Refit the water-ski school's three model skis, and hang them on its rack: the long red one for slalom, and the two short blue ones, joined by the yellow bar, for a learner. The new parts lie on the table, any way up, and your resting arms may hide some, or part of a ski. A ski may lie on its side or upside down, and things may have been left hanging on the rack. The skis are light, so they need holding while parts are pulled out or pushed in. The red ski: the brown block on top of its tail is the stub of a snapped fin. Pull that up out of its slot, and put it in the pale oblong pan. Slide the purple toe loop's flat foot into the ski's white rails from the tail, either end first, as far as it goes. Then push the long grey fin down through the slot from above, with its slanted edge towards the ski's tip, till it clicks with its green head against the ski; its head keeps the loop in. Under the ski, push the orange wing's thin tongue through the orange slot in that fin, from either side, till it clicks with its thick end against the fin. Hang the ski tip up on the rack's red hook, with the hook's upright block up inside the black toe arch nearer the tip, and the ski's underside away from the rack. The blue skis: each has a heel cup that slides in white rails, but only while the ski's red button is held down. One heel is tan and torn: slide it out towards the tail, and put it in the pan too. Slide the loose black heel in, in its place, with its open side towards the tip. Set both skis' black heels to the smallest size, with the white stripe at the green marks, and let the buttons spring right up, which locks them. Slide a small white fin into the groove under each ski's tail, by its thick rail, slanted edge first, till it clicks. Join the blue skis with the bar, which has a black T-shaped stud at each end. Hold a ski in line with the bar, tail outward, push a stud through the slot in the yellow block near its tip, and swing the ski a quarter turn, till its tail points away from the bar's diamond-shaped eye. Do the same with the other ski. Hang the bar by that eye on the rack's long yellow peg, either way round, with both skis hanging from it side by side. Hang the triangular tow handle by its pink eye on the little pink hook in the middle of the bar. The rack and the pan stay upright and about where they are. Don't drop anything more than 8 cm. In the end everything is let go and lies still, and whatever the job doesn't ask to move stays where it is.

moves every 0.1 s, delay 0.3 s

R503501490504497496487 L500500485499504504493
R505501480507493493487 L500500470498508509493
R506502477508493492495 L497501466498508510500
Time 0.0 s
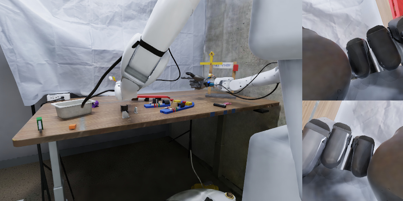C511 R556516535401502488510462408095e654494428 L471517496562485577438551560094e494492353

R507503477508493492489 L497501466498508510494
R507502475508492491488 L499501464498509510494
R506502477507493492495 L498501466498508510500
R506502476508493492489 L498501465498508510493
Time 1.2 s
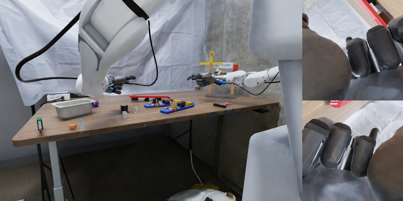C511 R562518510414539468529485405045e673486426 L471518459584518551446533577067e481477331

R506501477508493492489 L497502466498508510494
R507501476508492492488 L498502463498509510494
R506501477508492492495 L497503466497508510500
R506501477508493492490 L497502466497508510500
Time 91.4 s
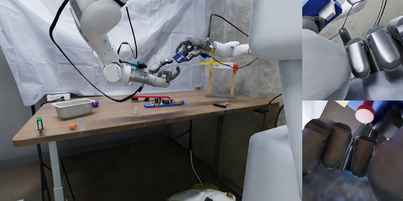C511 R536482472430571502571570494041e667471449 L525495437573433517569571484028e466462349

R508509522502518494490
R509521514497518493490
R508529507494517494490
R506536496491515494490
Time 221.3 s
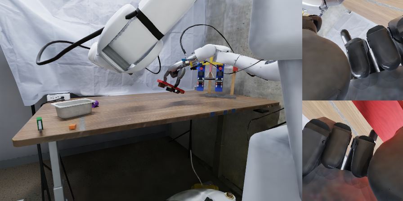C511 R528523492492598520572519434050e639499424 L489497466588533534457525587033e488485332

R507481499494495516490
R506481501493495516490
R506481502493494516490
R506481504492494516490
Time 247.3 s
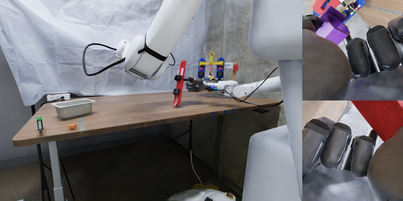C511 R543518493411509455542474413049e652500413 L519490489596524514478534591038e495493360

L518501504502502496490
L519503504501502496490
L515502504501501497490
L511500503501501498490
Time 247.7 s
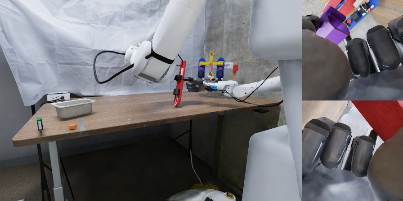C511 R543518493411509455542474413049e652500413 L530490492598517512483532593038e500495363

L509501502501501498490
L507501502
L507501502501501498490
L507501502
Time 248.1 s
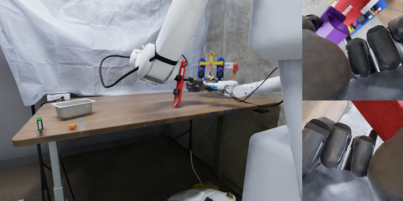C511 R543518493411509455542474413049e652500413 L535490493599513510486532594038e503496364

L508501503
L505500502
L502499501
hold
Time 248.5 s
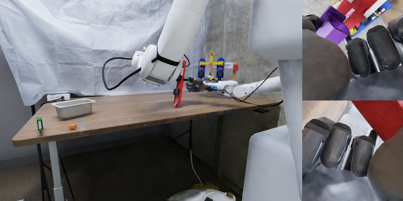C511 R543518493411509455542474413049e652500413 L538491493599511509488531594038e504497365

hold
hold
L500502503500494503490
L500504506499488507490
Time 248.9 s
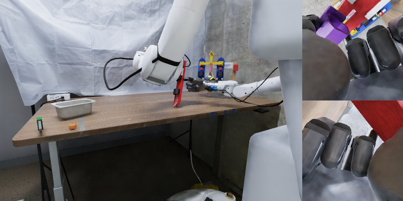C511 R543518493411509455542474413049e652500413 L539491494599511509488531594038e505497365

L503505504498486508490
L504505504499486508490
L505503501499492505490
L506503499499494503490
L503505502499492505490
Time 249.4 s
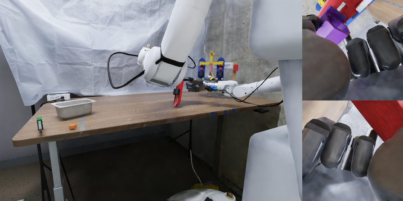C511 R543518493411509455542474413049e652500413 L538492497595521525469530590038e507498361

L504505501499493504490
L507505499
L506507499
L504507499
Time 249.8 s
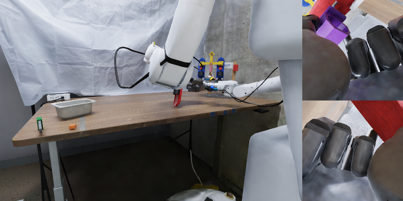C511 R543518493411509455542474413049e652500413 L538493498589527536457528586038e510500357

L502505499
L501503499
L501503499
L501503499
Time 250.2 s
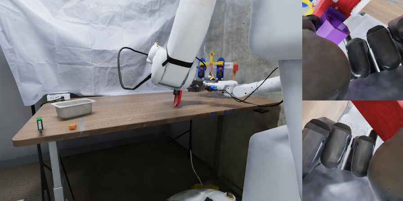C511 R543518493411509455542474413049e652500413 L540494498589528537456528585038e511500356

L501503499
L501502499
L500502500
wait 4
L501502499
L501505498
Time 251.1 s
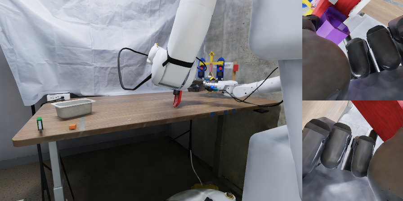C511 R544518493411509455542474413049e652500413 L540495498588528537455528585038e512500356

L500508497
L499510496
L497512496
L496514495
L495516494
L495516494
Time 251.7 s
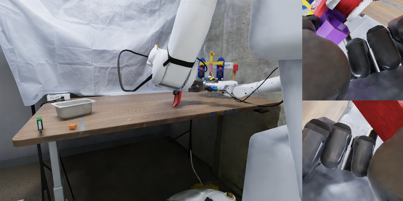C511 R544519494411509455542474413049e652500413 L540498497589528537456528585038e512500354

L495513495
L496510496
L496511497
L496513496
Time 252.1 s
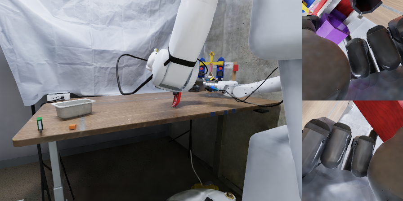C511 R544519493411509455542474413049e652500413 L540502495589528537456528585038e512500352

R500498501 L496513496
R500498501 L496515496
R500498502 L495518495
R500498502 L496518495
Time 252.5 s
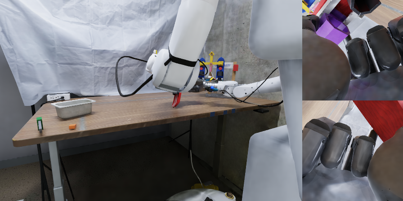C511 R543519493411509454542473413049e652500413 L539503495589527537456526586038e512500351

R500499502 L496518496497500500490
R501499502 L496517496496500501490
R501499502 L496517496496500501490
R501499502 L497517496495499501490
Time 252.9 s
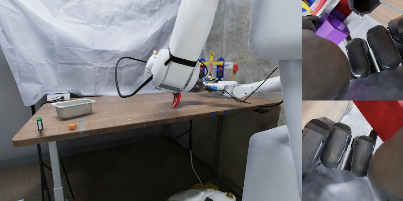C511 R543519493412509454542474413049e652500413 L539503494589526538456525586038e512500351

R501499502 L497517496496499501490
R501499502 L497517496496500501490
R501499502 L497517496496500501490
R501499502 L497517497496500501490
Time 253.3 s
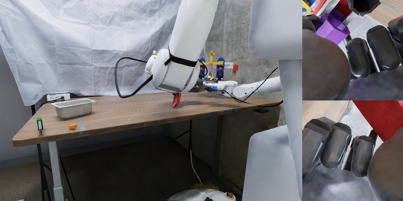C511 R543519493412509454542474413049e652500413 L539503494589526538456525586038e512500351

R501499502 L497517497496500500490
R501499502 L497517497496500500490
R501499502 L497517497496500501490
R501499502 L497517497496499501490
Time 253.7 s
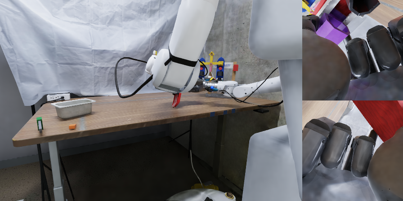C511 R543519493412509454542474413049e652500413 L539503494589526538456525586038e512500351

L497516497496499501490
L497516497496500501490
L497516496496500501490
L497516496496500501490
L497516497496500500490
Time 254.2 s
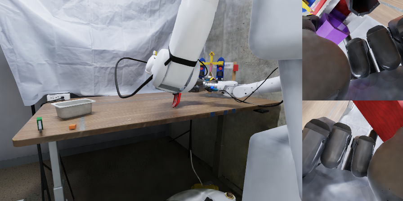C511 R543519493412509454542473413049e652500413 L539503494589526538456525586038e512500351

L497516497496499500490
L497516497496499501490
L497516497496500501490
L497515497496500501490
L497515497496500501490
L497515497496500500490
L497515497496499500490
L497515497496499501490
L497515497496500501490
L497515497496500501490
L497514497497500500490
L497513497497500500490
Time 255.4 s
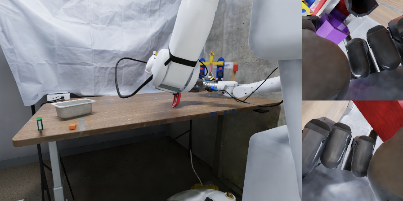C511 R543519493412509454542473413049e652500413 L539504494589526538456525586038e512500351

L497513497497499501490
L497513497496499501490
L497513497496499500490
R499503498 L498506498
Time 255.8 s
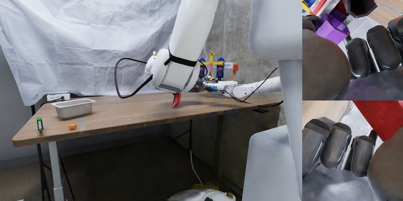C511 R543519493412509454542473413049e652500413 L539504494589526537456525586038e512500351

R498503497 L499505499
R498502497 L499504499
R499501498 L499503499
R499501498 L499503500
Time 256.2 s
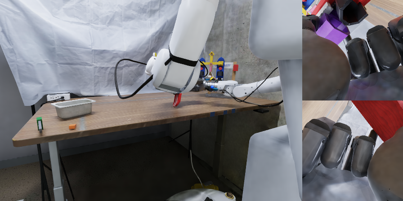C511 R544518494411509455542474413049e652500413 L538507493589527537456528585038e512500350

R499501498 L499502500
R499501498 L499502500
R499501498 L499503500
R499501498 L499503500500500501522
L500503500500500501522
L500503500499500500519
R500502499 L501495501
R500502499 L501492502
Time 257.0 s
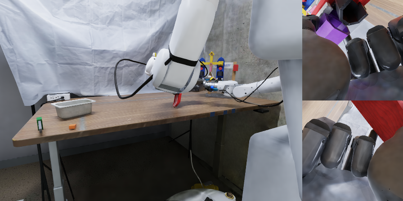C511 R544518494411509455541474413049e652500413 L538508493589528537455528585045e512500350

L500493502
L500495501
L486493495
L473490490
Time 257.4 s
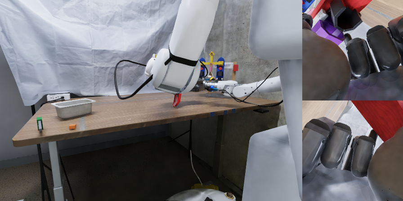C511 R543518494411509455542474413049e652500413 L538509493589528537456529585055e512500350

L473494491
L474496489499498502500
L472495484
L471495485499498501500
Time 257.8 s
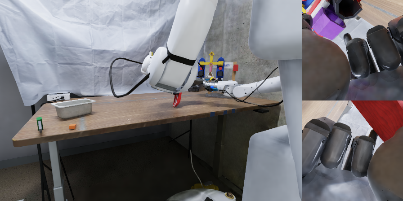C511 R543518493411509455542474413049e652500413 L533506491589528537456528585055e510500348

L472499482497495503500
L473502477494493504500
L471503473493492505500
L480502481496495504500
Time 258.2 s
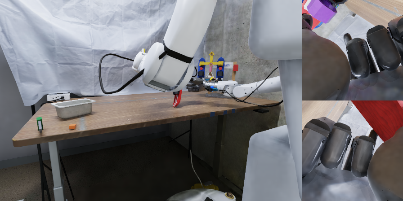C511 R543518493411509455542474413049e652500413 L523503486587530538453529584055e507498344

R502495498504498498490 L481502480496495504500
R503491496507495496490 L477503476494494504500
R504487495509493495490 L471504472493492505500
R503489499506495497490 L480502481495495504500
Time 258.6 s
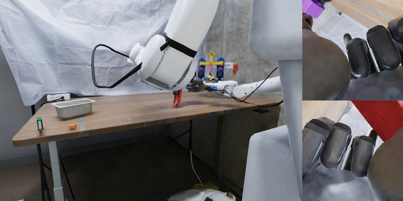C511 R543518493411510455542474413049e652500413 L514504478582537543445531577055e506496335

R503489500507495497490 L480502480495495504495
R503489497508494496490 L476502477494493505495
R503486497509494496490 L471504473494492505500
R502488499506496498490 L481502480496495503500
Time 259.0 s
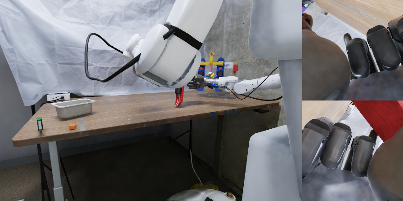C511 R545515491416519449548480414049e656498416 L505505470576545547437534570055e505494327

R503490499506495497490 L480503480495494504500
R503491497508494496490 L476503476494493505500
R503489497510493496490 L472503472493492505500
R502491498507495498490 L481502481495495503500
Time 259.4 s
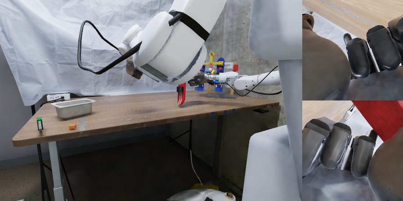C511 R546512490422528445553485417049e658496420 L496506462569552550429535562052e505491320

R502493498506495497490 L481501481495495504495
R503494496507494496490 L477502477494494505495
R503492496509493496490 L471503472494492505500
R502493499507496498490 L481502481496494503500
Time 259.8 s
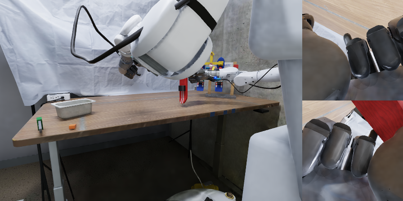C511 R547510488428538442559490420049e660494424 L488506454562560551423535553051e506488315

R502495498506496497490 L481502480495494503500
R502496496507494496490 L477502477494494504500
R503494496509493496490 L471502473493492506500
R502494499507495498490 L480502481495495504500
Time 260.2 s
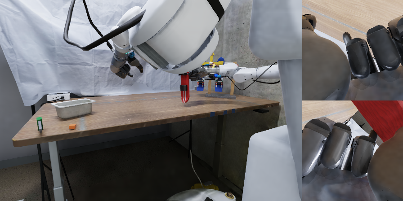C511 R548509487435547441565494424049e661492427 L479507445554566552416534543047e506485310

R502496498506495497490 L482502481495495503500
R502498497507494496490 L477502477494493504500
R503497497509493496490 L472502473494492506500
R502496499507496498490 L482501481496495504500
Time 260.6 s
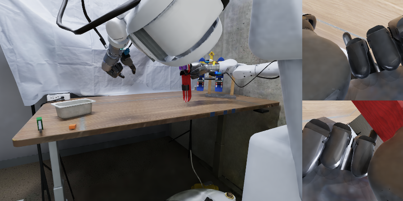C511 R549508485442556440571497429049e662489431 L470508437545573551411531534047e506482307

R502498499506496497490 L482503480495495503500
R502500496507494496490 L477503477494494504500
R502498496509493496490 L471502473493492505500
R501497498506495497490 L481501481495495503500
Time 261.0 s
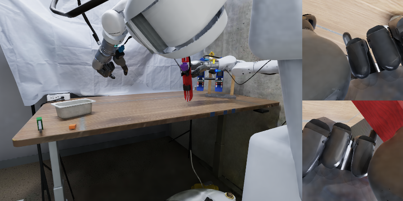C511 R550508483450564442576500435049e662487434 L461508429537579550407528524047e506480303

R502499498506495497490 L482502482495495504500
R502500496508494496490 L478505477494493505500
R503501496509493496490 L473506473494492505500
R501498498506495498490 L483504483496495503500
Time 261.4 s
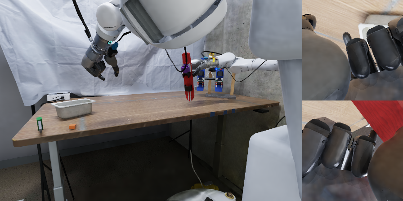C511 R551508482459572445581501441049e662485438 L452509421528584546404524514047e505477301

R501500498506495498490 L481507482496495503500
R503503497508494496490 L477510478494494504500
R503504496509493495490 L473512473493492504500
R503503496509493495490 L474514474494492504500
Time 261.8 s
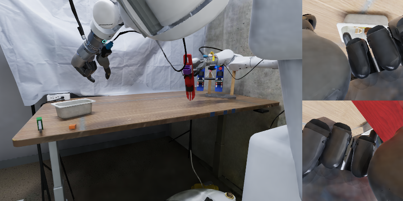C511 R552509480467579449586503448049e661483441 L445511413520588543402519505047e504475299

R503504495510492496490 L474517475494493505500
R502504495509492496490 L477519475494493504500
R502506495509492496490 L479521476494493503500
R502508495510492495490 L478522477494493503500
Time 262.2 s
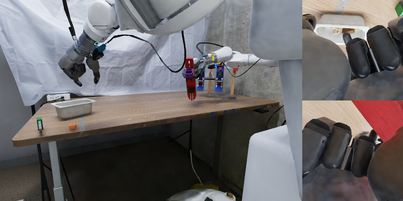C511 R554512478478587456590502457049e660481443 L434515404510592537401513494047e504473298

R502508495509493495490 L479522478494494503500
R502508495509493496490 L479521479494494504500
R503511495509492496490 L478521479494494504500e503509506
R502511495509492496490 L480521480495494503500e504511507
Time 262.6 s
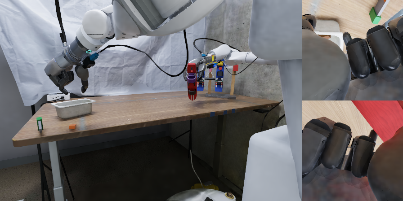C511 R555516476489593466595500467049e659480446 L425522395501595531402507484047e504473298

R500510496506495497490 L484521483496494502500
R499509497504496498490 L485517486496495502500
R500509497503497499490 L487513488497496502500
R499507498502498499490 L489510490498497502500
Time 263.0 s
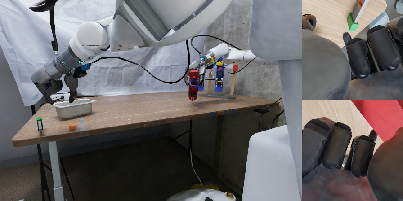C511 R557521474498597477597497477049e658479447 L417529387494597523403500476047e505476300

R499505499502499500490 L492508491498498502500
R499505498 L494507493498498501500
R500503499501499500490 L495506495e504507505
R499504499 L497503497e505507505
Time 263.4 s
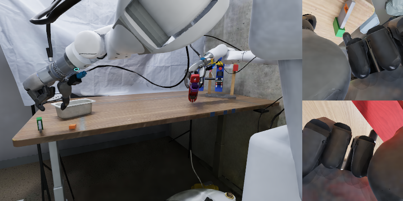C511 R557525473501598481598495480049e657479448 L412534383490598520404496471047e505477302

R499505500 L499503499
R499506500
R499506500 L498499499
R499504499
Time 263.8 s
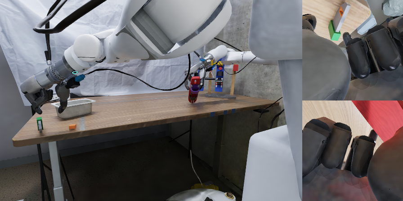C511 R557527473502599483598495481049e656480447 L411536381489598518405495470047e506479302

R499502499
hold
hold
hold
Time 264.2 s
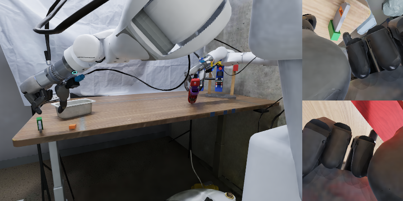C511 R557528473501599483598495482049e656480447 L411536381489598518405495470047e505479303

L488504506496498499500
L477509513492496497500
L471509521491496497500
L471509523492496497500
L473510520492496496500e470504545
L476509517493496497500e479506542
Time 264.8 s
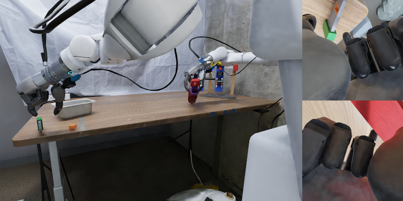C511 R557528473501599483598495481049e655480447 L405538383491599511406495466047e497479310

L483509515495497497500
L491511510497499499500
L496512505
L500514502e510513508
